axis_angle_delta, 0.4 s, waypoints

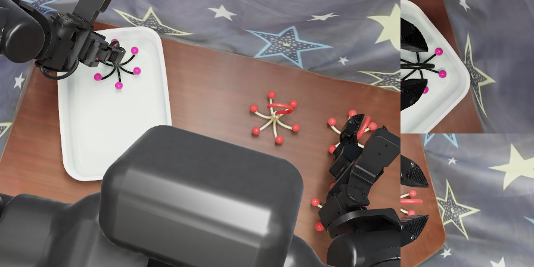R 348 -288 191, 79 -25 -56, -31 -95 0, 41. L 414 290 136, 39 -13 -91, -33 -94 0, 41. Camera 38 -6 1179, 21 5 -98, 23 -97 0

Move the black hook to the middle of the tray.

right position: 0.0 0.0 0.0; rotation: 0.49 0.87 0.03 0.1; gripper: 4.2
left position: -0.2 -0.1 -0.6; rotation: 0.14 0.99 0.00 0.4; gripper: 0.0
